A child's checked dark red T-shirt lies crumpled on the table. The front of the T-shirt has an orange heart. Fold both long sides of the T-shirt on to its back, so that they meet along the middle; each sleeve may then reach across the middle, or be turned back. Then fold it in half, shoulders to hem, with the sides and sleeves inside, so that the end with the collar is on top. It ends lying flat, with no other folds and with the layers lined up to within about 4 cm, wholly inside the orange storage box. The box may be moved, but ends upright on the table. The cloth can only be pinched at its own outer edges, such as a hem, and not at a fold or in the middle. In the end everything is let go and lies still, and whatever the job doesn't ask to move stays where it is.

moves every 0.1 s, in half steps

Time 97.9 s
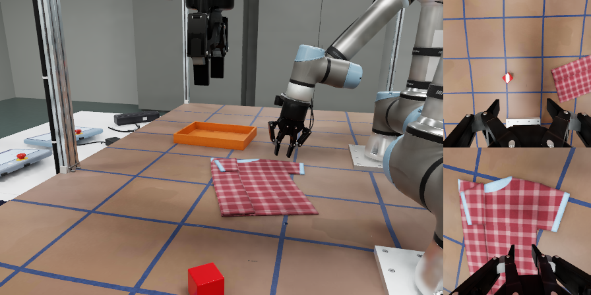C518 R551592516485599499599515507035 L496523399500600500525500597089

R580508504503500456500
R544502503502500476500
R521500502501500487500
R510500500
R506500501
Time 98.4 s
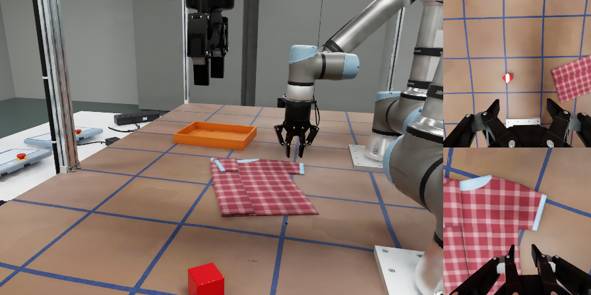C518 R558593516500600500600500507035 L496523399500600500525500597089

hold
hold
hold
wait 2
R493520500
R490540500501498502500
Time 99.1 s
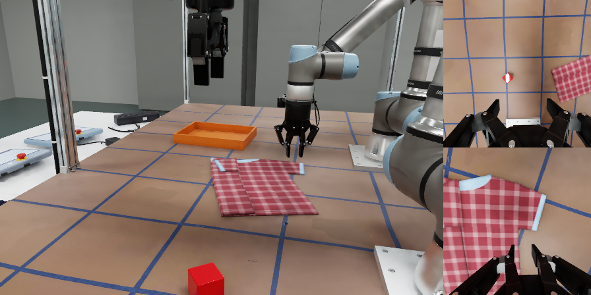C518 R558593516500600500600500507035 L496523399500600500525500597089

R484566499
R483584500500496500500
R484582499
R490572500
R494558499
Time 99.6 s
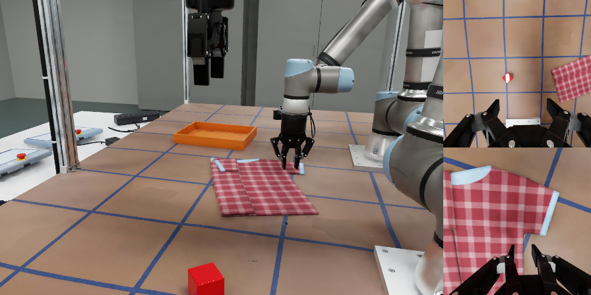C518 R556603516499600500600501508035 L496523399500600500525500597089

R499548498
R500532500
R502522499
R503514500500500500465
R503508500500500500465
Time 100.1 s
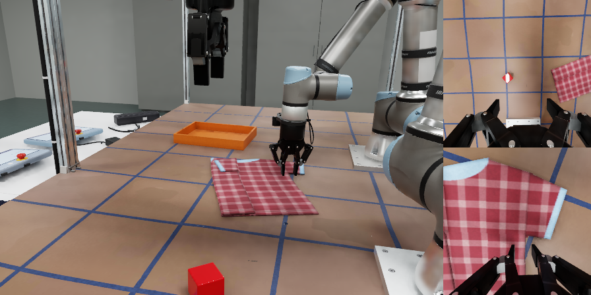C518 R555608516499600500600501509035 L496523399500600500525500597089

R503506500500500500465
R503504500
R503502500502500499478
R503502500502500499488
R502500499502500499488
